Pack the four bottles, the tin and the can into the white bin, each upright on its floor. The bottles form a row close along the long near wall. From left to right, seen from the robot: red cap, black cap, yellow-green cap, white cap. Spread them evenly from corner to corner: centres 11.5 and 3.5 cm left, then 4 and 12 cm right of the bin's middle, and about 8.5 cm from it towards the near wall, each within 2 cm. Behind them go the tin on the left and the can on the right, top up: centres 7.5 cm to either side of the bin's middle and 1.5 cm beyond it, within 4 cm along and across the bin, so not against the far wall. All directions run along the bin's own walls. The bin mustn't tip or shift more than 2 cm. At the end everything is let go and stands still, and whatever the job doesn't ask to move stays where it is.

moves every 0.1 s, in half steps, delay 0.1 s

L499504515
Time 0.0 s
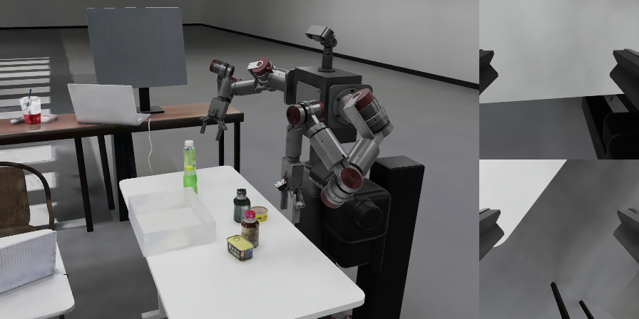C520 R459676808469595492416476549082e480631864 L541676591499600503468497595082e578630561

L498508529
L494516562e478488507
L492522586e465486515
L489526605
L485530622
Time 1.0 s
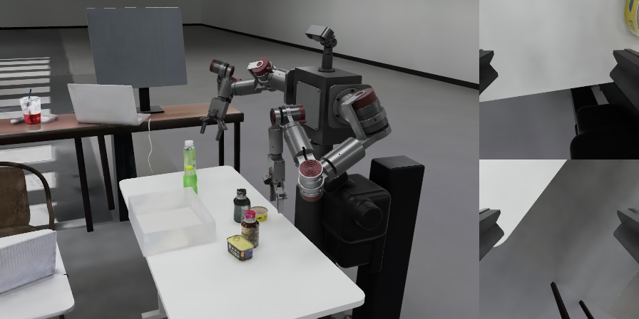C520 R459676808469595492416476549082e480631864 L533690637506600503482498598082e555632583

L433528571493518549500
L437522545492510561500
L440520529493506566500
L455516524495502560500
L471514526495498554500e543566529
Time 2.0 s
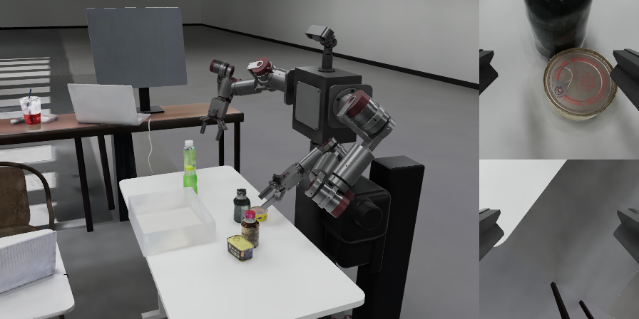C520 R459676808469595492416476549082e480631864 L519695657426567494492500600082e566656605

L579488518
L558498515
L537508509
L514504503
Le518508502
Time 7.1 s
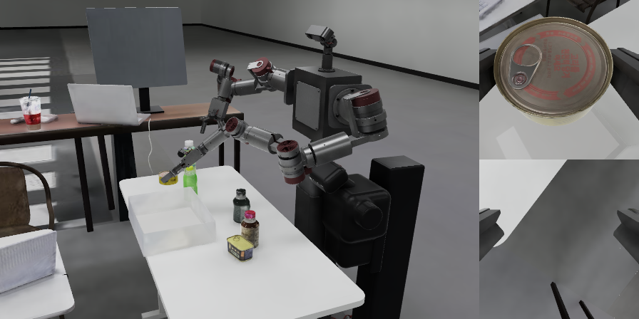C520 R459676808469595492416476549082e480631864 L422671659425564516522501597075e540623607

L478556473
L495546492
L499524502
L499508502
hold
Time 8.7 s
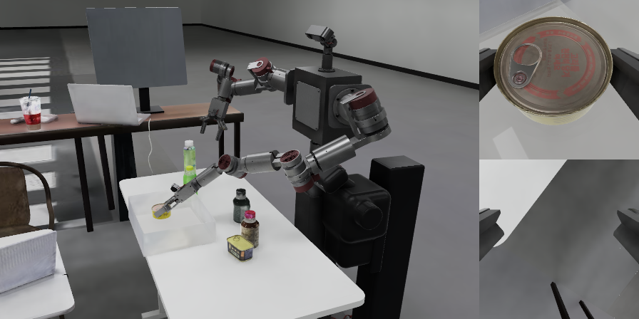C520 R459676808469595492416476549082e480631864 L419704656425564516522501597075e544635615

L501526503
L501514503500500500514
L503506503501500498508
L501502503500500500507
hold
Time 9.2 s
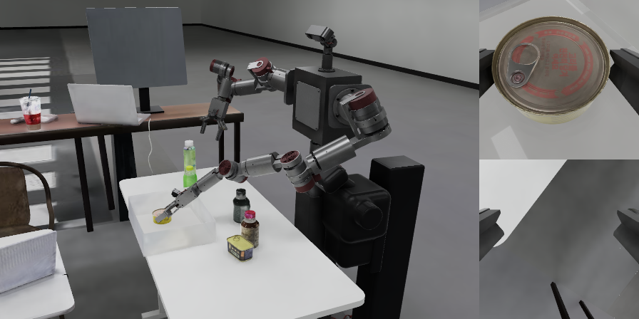C520 R459676808469595492416476549082e480631864 L420708656425564517522501597080e545636618

hold
hold
hold
L496488500
L491476501
L487464500
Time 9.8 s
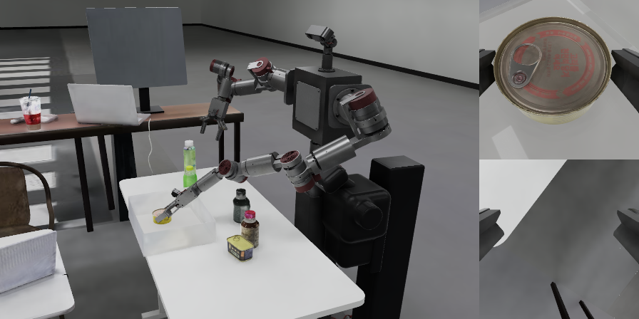C520 R459676808469595492416476549082e480631864 L420707656425565516522501598080e545635618

L487458501
L490454498500502500500
L492452497
L513442477501504498500
L533434463501508498500
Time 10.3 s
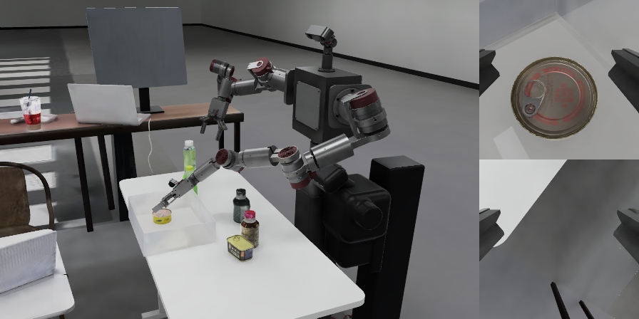C520 R459676808469595492416476549082e480631864 L418696657426565518524501597080e543631613

L558436434500510500490
L578440420498510499490
L591452408497512497487
L596458412500514496493
L598466412500514496500
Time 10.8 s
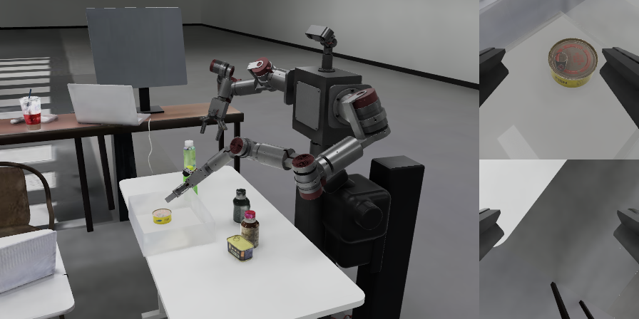C520 R459676808469595492416476549082e480631864 L437681643430566526536501593069e553627584

L599468415499514497500
L605474417499514497500
L610480421500514496500
L612486426500514496500
L614490429500514496500
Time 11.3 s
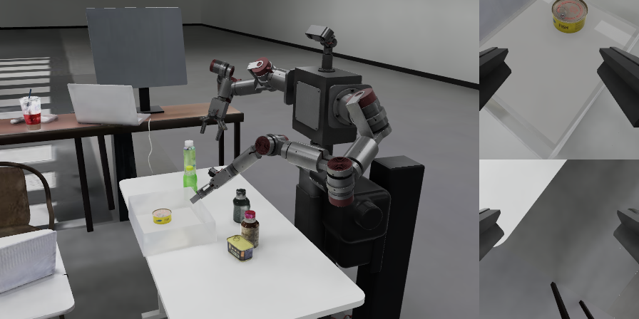C520 R459676808469595492416476549082e480631864 L464673624437569536551501586067e575620560

L617498432500512496500
L620502435500512496500
L621508438499510497500
L622510440500508496500
L614512446500506496500
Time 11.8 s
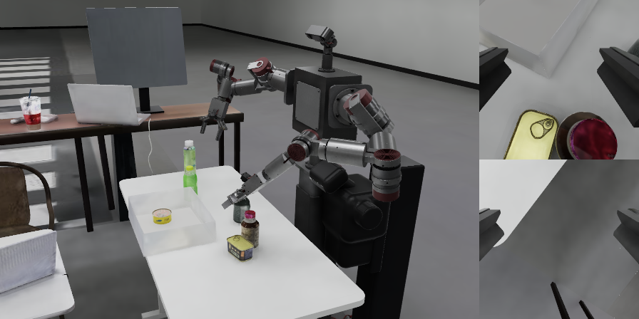C520 R459676808469595492416476549082e480631864 L494672610444570544563501578067e603608549

L599510451500502496500
L571510464
L548510475
L524506487
L509504493
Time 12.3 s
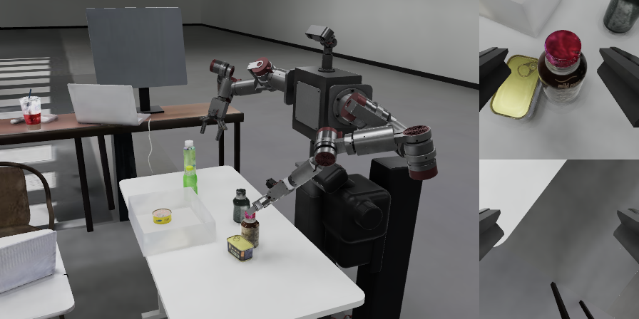C520 R459676808469595492416476549082e480631864 L513674601446571545565500576067e621593548

hold
hold
hold
L493510512
L487520523
L475532533
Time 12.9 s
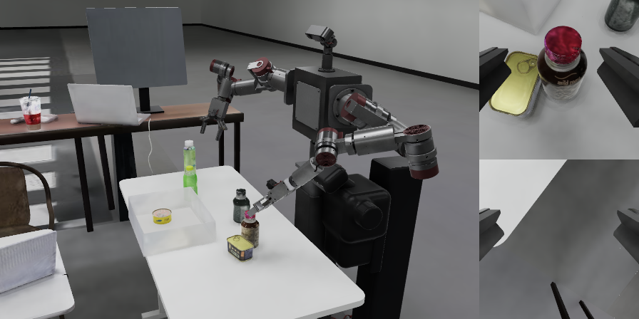C520 R459676808469595492416476549082e480631864 L513675602446571545564500577067e620593548

L467542537497500501500
L471534532499500502489
L479522522499502502489
L490512511500500500460
L495504507499502502460
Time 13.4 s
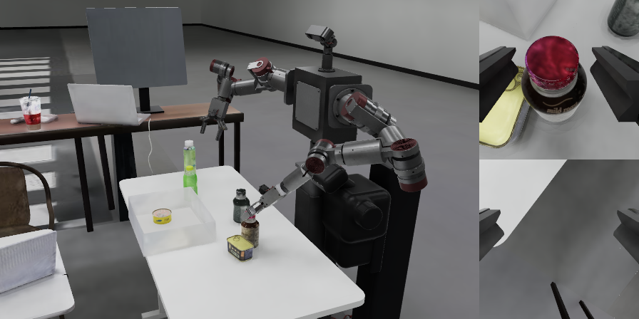C520 R459676808469595492416476549082e480631864 L507683610446571545564501577046e613602548

L499500502500500500460
L500500500500500500462
L498500499500500500463
L500500500500500500463
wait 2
L499486502
L500472506
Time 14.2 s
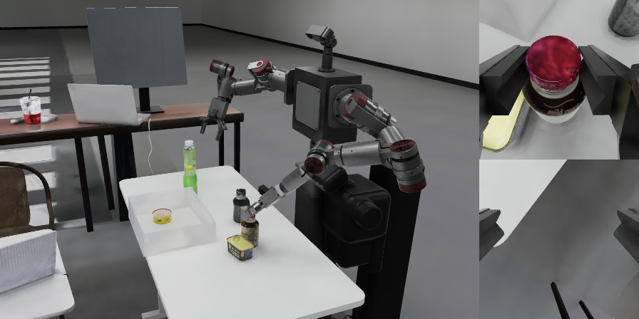C520 R459676808469595492416476549082e480631864 L507683610446571545564501577038e612603548

L493448512
L485424518
L458410527499498502490
L436406534499496502490
L408412541
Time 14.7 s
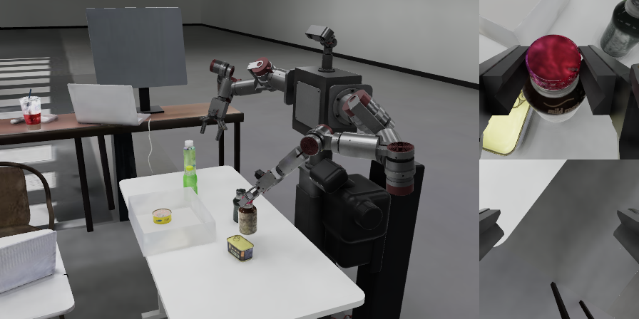C520 R459676808469595492416476549082e480631864 L501666615447573543562499579038e604606549

L392422544500500506490
L383444540
L377462534
L389484525
L401498519
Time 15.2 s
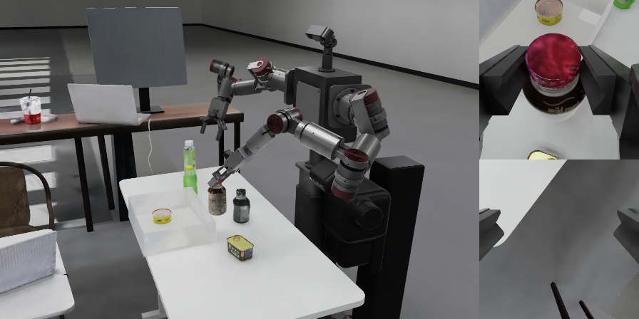C520 R459676808469595492416476549082e480631864 L475656621445572542561501579038e579612555

L432506511
L456504509
L480500503
L494498504
hold
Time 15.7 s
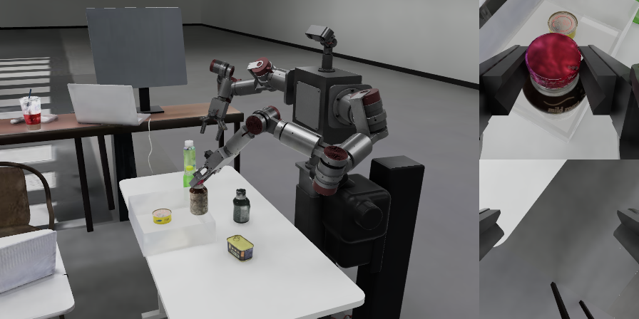C520 R459676808469595492416476549082e480631864 L461657622444572542561501579038e567613561

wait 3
L501514503
L502530507
L502558505
L503576503
L504584501
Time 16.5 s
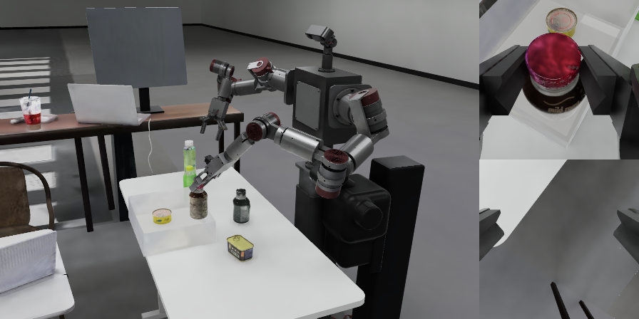C520 R459676808469595492416476549082e480631864 L461666623444571542561501579038e569617562

L504584501
L504566501
L504550500
L500534500
L500526500
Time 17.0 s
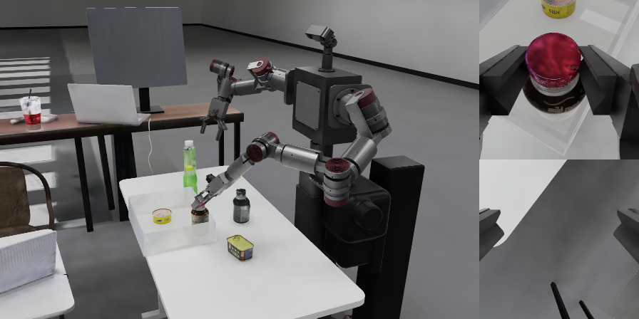C520 R459676808469595492416476549082e480631864 L462680624444571543562501579038e571623563

L502514501501500498519
L502506501501500498519
L500502500500500500516
hold
hold
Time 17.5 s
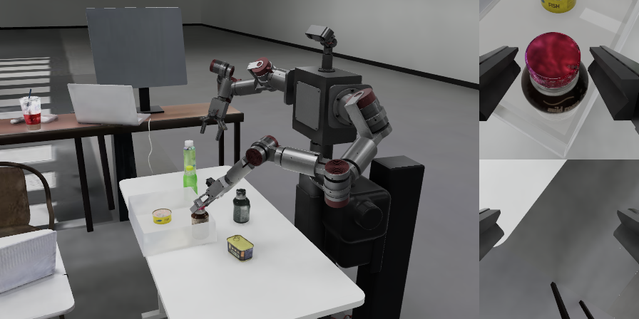C520 R459676808469595492416476549082e480631864 L462682624445571543562500579054e571624563

hold
L508492495
L515482488
L531468473498502499500
L544456461499504497500
L565464439496510494510
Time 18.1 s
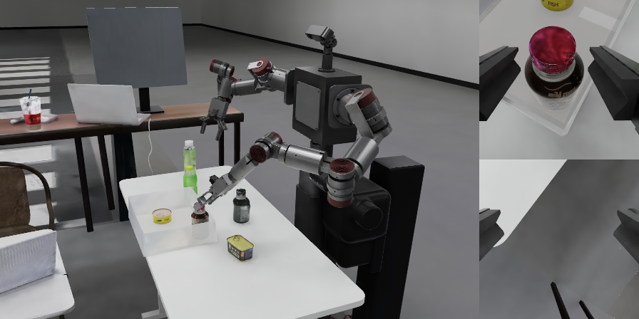C520 R459676808469595492416476549082e480631864 L468677619446572543563500578054e576621559

L581476425494516493510
L587498415493518491523
L589516415493518491518
L585534418493518491513
L584548422491518490500
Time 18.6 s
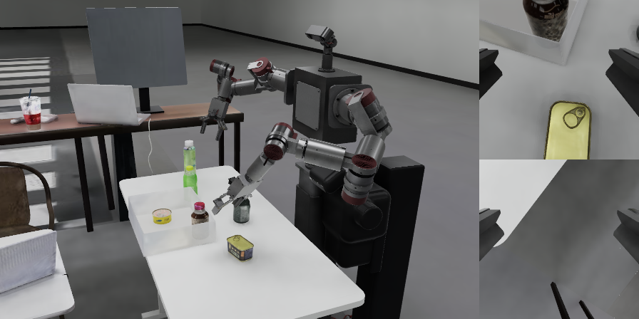C520 R459676808469595492416476549082e480631864 L489677600459578547577502564079e588616553

L573550435493512491500
L561548444496508492500
L544536461498506495500
L529522474
L513510488
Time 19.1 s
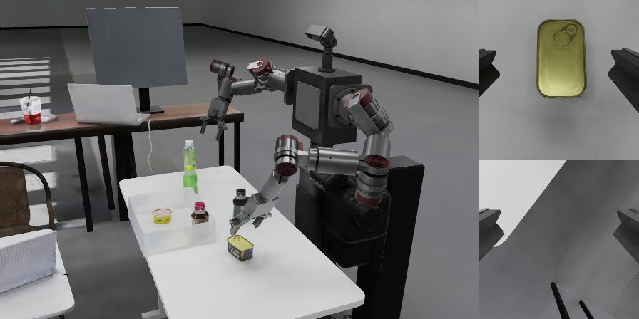C520 R459676808469595492416476549082e480631864 L502686588467582546582501557080e595615551

L506504496
hold
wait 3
L497516508
L493532514
L489554524
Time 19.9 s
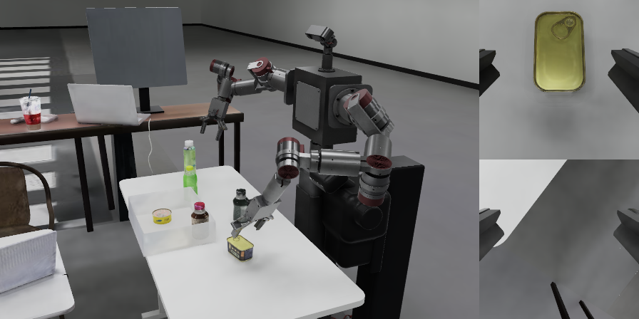C520 R459676808469595492416476549082e480631864 L503688588466582546582501558080e596616551

L485570529
L485566529
L487556525
L491542520500500500495
L494534515500498500495
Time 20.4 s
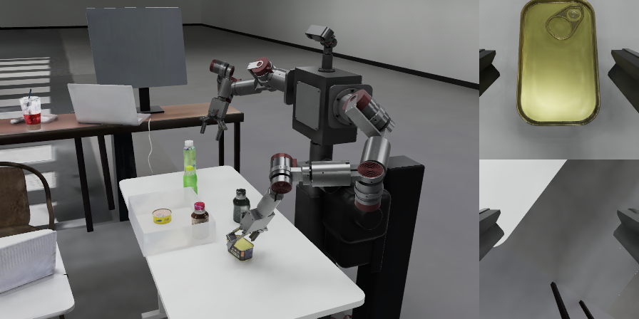C520 R459676808469595492416476549082e480631864 L499704594466582546582501558080e592623554

L497520508500500500460
L499508504500500500460
L499500502500500500460
L499500502500500500460
L500500500498500499460
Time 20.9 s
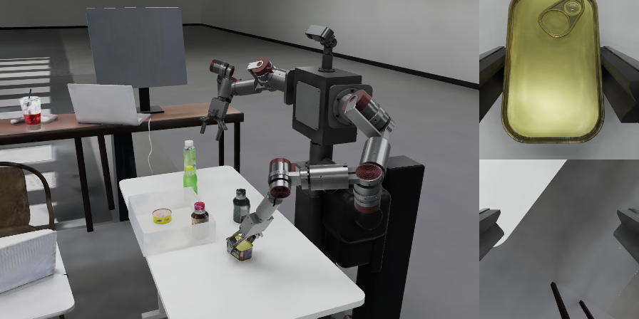C520 R459676808469595492416476549082e480631864 L498706595466582546581501558059e591624555

L500500500498500499460
hold
hold
hold
L498486499
L497472501503498499490
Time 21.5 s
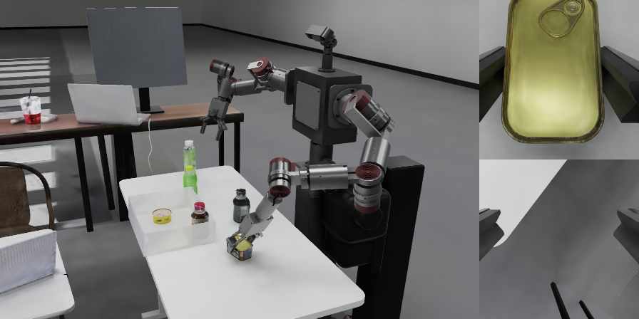C520 R459676808469595492416476549082e480631864 L498706595466582546581501558059e591624554

L482444504502492501490
L468420507500486500490
L443404511499480502490
L423398512499476504490
L405402516499470504490
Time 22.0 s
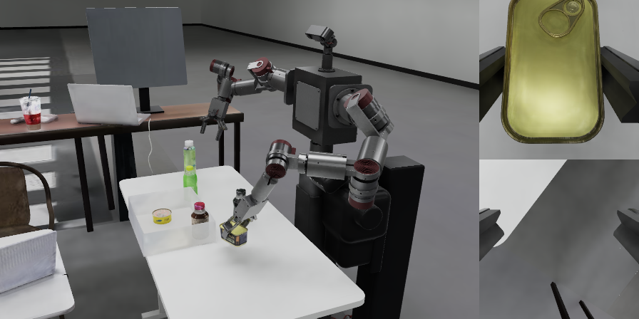C520 R459676808469595492416476549082e480631864 L489688596461583540571499571059e585619555

L397408520499466504490
L390420526497466503490
L386428533497464503490
L381446546499462504490
L379464556499462504490
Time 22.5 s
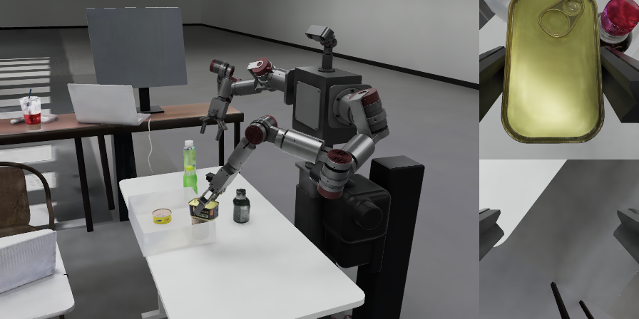C520 R459676808469595492416476549082e480631864 L464671602450583525544499590059e568615563

L385492569497464503490
L390512579497466503490
L403542577499470502490
L414562573499470502490
L442582553498476499490
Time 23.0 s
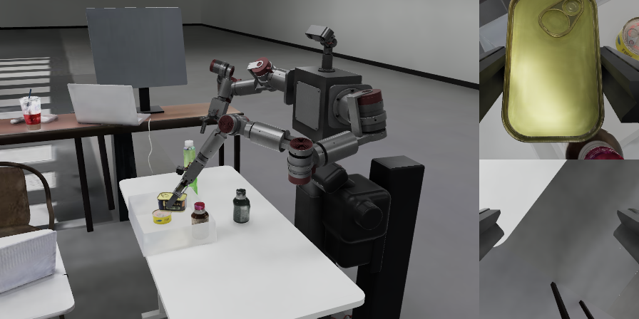C520 R459676808469595492416476549082e480631864 L437675616443582506509500600059e546614585

L465588543498484499490
L486570520500488500490
L496548511500494500490
L500524504
L500506504
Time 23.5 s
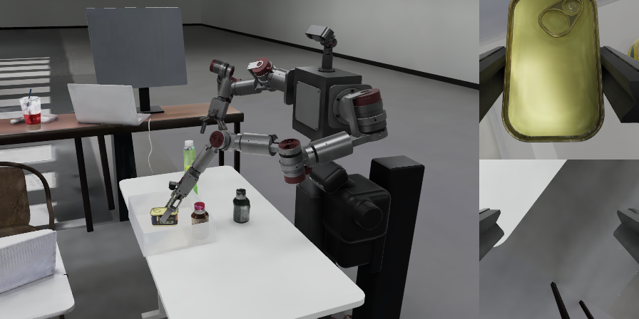C520 R459676808469595492416476549082e480631864 L430692622443582498497501600059e540619601

hold
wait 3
L497510501
L499524502
L500542504
L500556504
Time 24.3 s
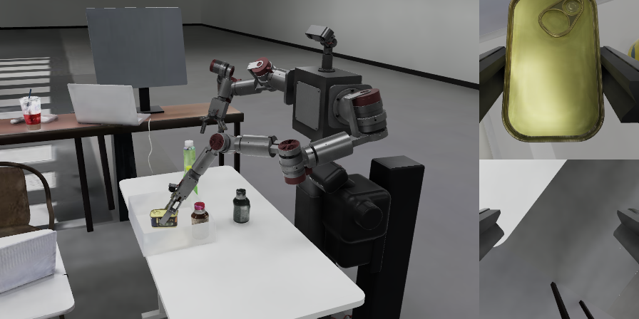C520 R459676808469595492416476549082e480631864 L429695623443582498496500600059e540621602

L500548504
L501534503
L501524503
L501520503
L500510500500500500518
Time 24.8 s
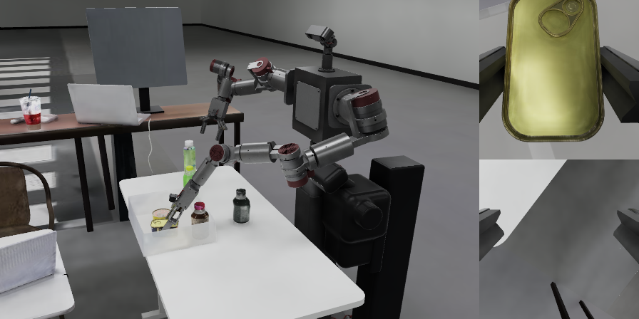C520 R459676808469595492416476549082e480631864 L429704623443582498496500600059e541625606

L500504500500500500518
L500502500500500500515
hold
hold
hold
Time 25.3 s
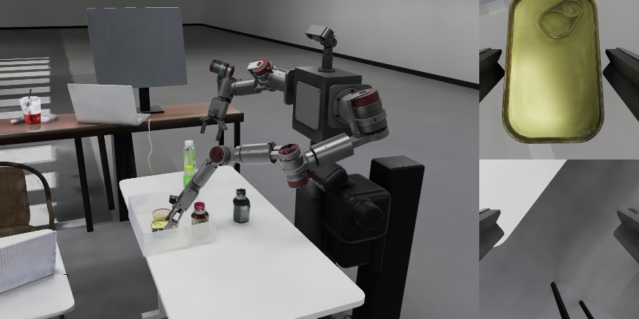C520 R459676808469595492416476549082e480631864 L429705623443582498496500600074e541625606

L496488500
L494474500
L489464500
L485460499
L485454499499502502500
L487454501500506500500
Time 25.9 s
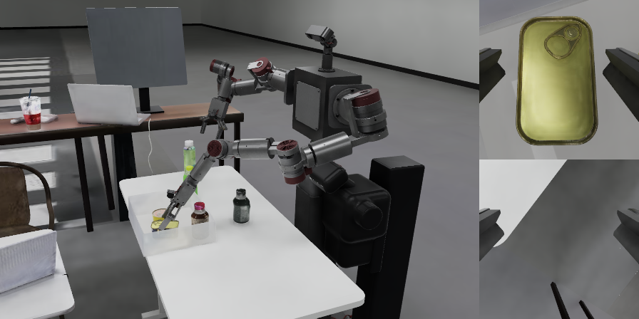C520 R459676808469595492416476549082e480631864 L427699623443582497497501600074e540622606

L502446505500512500500
L517434511502514501500
L554428516500526500495
L583426524499536502495
L602436523499542502492
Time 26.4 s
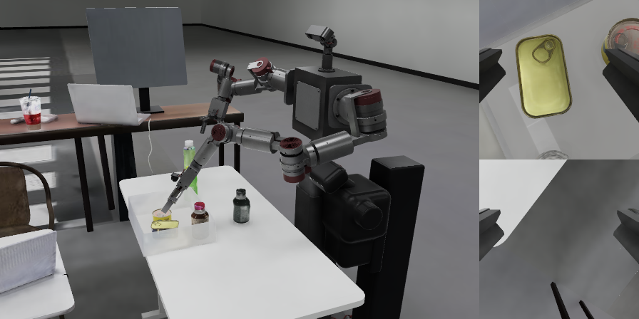C520 R459676808469595492416476549082e480631864 L436680629443582510519501598071e544617592

L614448525499546502495
L620458527501548503500
L622468528504550501500
L625480531504550501500
L627488532505548504500
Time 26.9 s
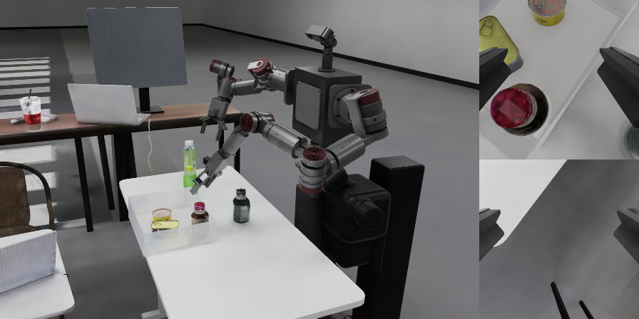C520 R459676808469595492416476549082e480631864 L464670638451581533558502582067e557618572

L629502532505544504500
L629512531506540502500
L617518528504532500500
L604516525504524500500
L574512519502514501500
